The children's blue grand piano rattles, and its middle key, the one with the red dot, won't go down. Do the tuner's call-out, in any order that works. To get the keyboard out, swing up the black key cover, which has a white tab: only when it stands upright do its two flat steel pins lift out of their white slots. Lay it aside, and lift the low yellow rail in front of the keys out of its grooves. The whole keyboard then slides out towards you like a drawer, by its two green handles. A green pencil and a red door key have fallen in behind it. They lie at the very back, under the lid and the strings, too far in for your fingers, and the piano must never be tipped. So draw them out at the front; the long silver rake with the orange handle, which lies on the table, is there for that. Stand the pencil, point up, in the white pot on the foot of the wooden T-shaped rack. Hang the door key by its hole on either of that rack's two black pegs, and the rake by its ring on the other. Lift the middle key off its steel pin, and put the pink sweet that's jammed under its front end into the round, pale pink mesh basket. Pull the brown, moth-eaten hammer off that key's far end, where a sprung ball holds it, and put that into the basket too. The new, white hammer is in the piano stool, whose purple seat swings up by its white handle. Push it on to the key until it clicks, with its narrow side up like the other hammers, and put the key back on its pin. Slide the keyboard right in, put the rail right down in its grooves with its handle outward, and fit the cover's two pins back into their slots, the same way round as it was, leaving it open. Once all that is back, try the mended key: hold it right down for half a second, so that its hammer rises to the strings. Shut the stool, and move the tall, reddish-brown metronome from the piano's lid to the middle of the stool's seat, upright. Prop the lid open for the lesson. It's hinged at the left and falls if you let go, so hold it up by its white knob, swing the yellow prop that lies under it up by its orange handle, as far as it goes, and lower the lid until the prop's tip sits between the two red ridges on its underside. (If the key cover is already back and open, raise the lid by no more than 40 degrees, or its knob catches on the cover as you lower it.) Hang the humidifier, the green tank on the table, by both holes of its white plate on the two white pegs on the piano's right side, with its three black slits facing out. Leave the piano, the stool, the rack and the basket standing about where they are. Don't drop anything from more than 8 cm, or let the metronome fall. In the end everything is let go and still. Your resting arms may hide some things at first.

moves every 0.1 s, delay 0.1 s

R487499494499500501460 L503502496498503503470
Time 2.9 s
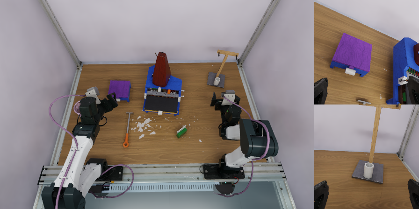C561 R595707388505511599599489496090 L441690372511542590589455511090

R473497487498500501460 L506505491495506507470
R463495482498501502460 L509506488494509509480
R460491478499502502460 L511505485493511512500
R466493478498506503460 L514500484494514513500
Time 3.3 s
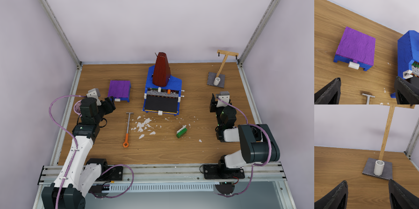C561 R585706385500513599599489501037 L441694369511549587591460511060

R476500481496507503472 L515496486495514512500
R477504480495508503492 L515493487496514512500
R477505480495509502500 L516493486496515513500
R480505481496508502500 L515493487496514512500
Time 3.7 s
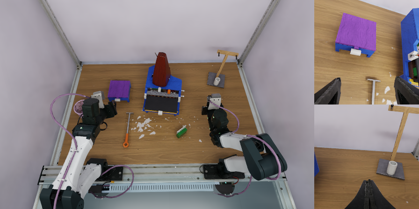C561 R573704379499514599600490502000 L445698365514558580595470505060

R478503481497508502500 L513493487496514512500
R479501481497509502500 L512494486495514513500
R479499483498509503500 L510494488496512512500
R476496483499508503500 L511495487495513513500
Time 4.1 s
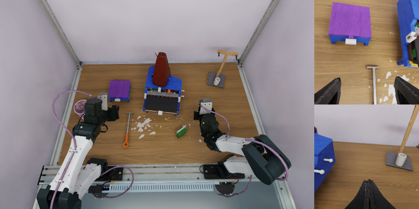C561 R564706374500518598599490502000 L448700361518564575598478496060

R476493485500509504500 L510497487495512513500
R474494485500509504500 L509497488495511513500
R471498484499509504500 L508497489495511513500
R471502483498509503500 L507497489495510513500
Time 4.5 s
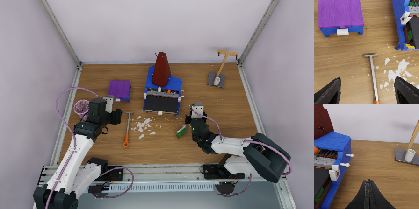C561 R551706367500520598600492502000 L453702356520572567598488484060

R470503481498509503500 L507497489495511513500
R481501486499509502500 L505496492497508510500
R481502486499509502500 L501493496499505507500
R479504484499509501500 L499491500501503504500
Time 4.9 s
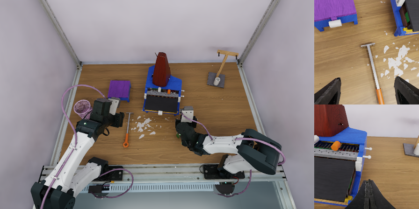C561 R540707362501523597600494501000 L455704352519578560597496475060

R475504483499507501500 L499489502502502503500
R472506481499507501500 L500488503503502502500
R474507481499508501500 L500488503503501502500
R484505486500507500500 L501489503503501501500
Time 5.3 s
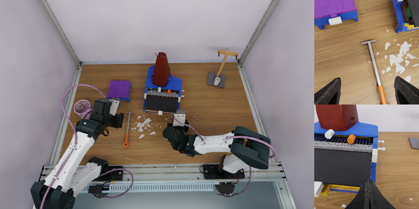C561 R529709357502526597600497499000 L455703352518579559596498474060

R483505485501507499500 L501494502
R485506484501507499500
R477505482501506499500
R476505482501505499500
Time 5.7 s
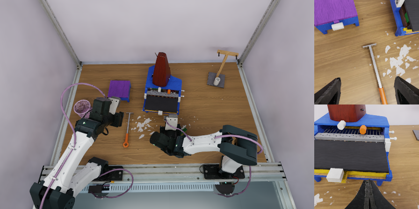C561 R520713352503530595600499497000 L455701353518578561596499473060

R485503485502505498500
R492501488503506497500
R495498490504505497500
R496496491505504497500
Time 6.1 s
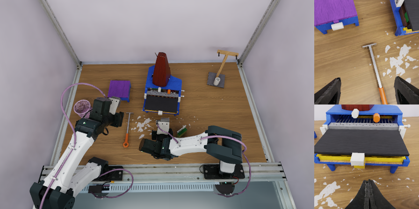C561 R512716348504533594600500495000 L455701352518578560596499473060

R498494492505503497500
R498493494506503497500
R497492495506502497500
R496492495506502497500
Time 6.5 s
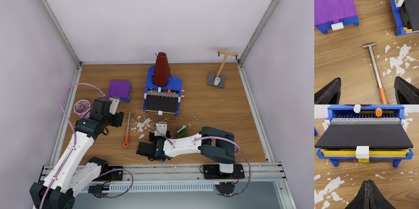C561 R509718346506534594600501493000 L455701352518578560596499473060

R496492495506501497500
R497490496506501497500
R499490497506501496500
R501489498506501496500
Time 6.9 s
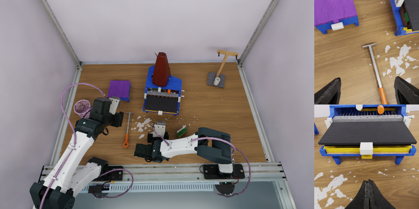C561 R507719345506535594600502493000 L455701352518578560596499473060

R501489498506501496500
R502489498506500496500
R501489499506500496500
R501490499506500497500
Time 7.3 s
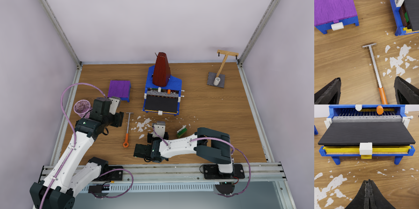C561 R507718345507535594600501492000 L455701352518578560596499473060

R501492500505500498500
R501495501504500499500
R500498501
hold
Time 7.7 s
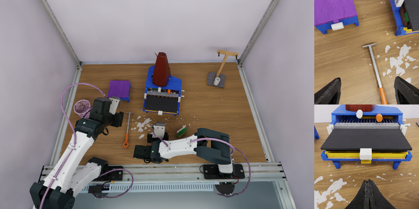C561 R508716344508529595600500492000 L455701352518578560596499473060

hold
R500502500
R500502500
R501502500
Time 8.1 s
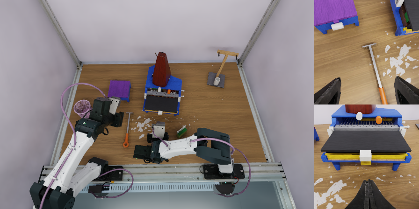C561 R508715344508529596600499492000 L455701352518578560596499473060

R501502500
R501503500
R502503499
R502503499
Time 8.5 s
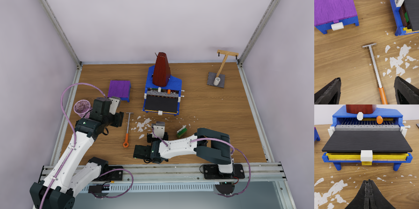C561 R507715344508528596600500492000 L455701352518578560596499473060

R502502499
hold
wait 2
R500507507
R499513514500501501500
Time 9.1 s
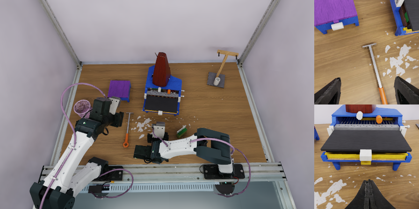C561 R508716344508528596600499492000 L455701352518578560596499473060

R499518520
R497519525501502502500
R496520527501502502500
R494519526501501503500
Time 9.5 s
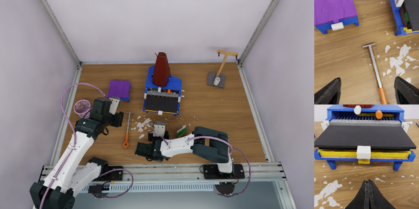C561 R509721349509528596600497491000 L455701352518578560596499473060

R494514526501500503500
R495509527501500504500
R495503528500499504500
R494500528500499504500
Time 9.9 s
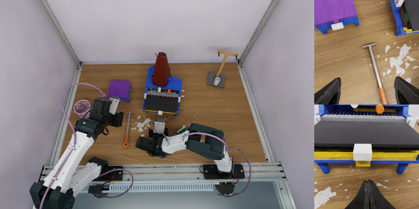C561 R509726356511526596599497489000 L455701352518578560596499473060

R494500520499498503500
R493500512499497503500
R493489507497497503500
R494476504495497503500
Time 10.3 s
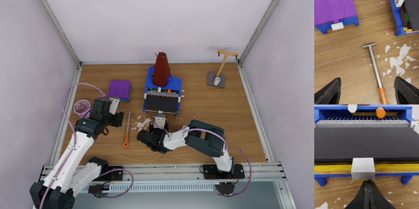C561 R510725361512525596599499488000 L455701352518578560596499473060

R495464507493498503500
R495450511491499506500
R495444517490499508500
R499448520489500508500
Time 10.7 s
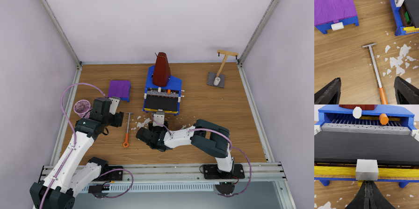C561 R509719362511531595599495490000 L455701352518578560596499473060

R503457524488499506500
R503462526487499505500
R503466529487498505500
R502466532487498505500
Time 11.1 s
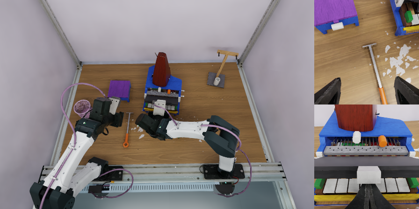C561 R509708369512540591599498488000 L455701352518578560596499473060

R502469532488497505500
R501473530489497505500
R500479525491496504500
R498487516493496503500
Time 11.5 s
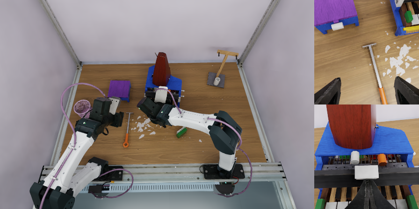C561 R511701379512549586599499487000 L455701352518578560596499473060

R497493514494496502500
R495496513494496502500
R495495515495497503500
R495495516495497504500
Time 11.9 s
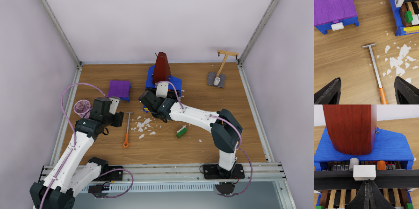C561 R512699382511553584599498488000 L455701353518578561596499473060

R497495515496498504500
R496495514496498504500
R494494513497498504500
R494494512497498504500
